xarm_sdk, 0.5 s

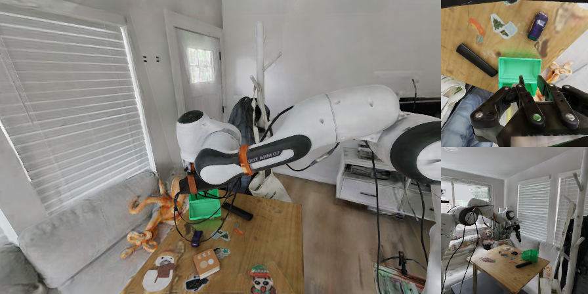R 703 47 164, 19 -23 -95, 75 66 -1, 30. Camera 321 491 578, 50 -79 -36, -86 -51 -6
arm.set_servo_cartesian([703.0, 47.3, 164.0, -179.3, 17.6, 131.8])
arm.set_gripper_position(289)

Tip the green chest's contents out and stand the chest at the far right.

arm.set_servo_cartesian([708.5, 48.0, 163.8, -179.7, 17.7, 131.6])
arm.set_gripper_position(290)
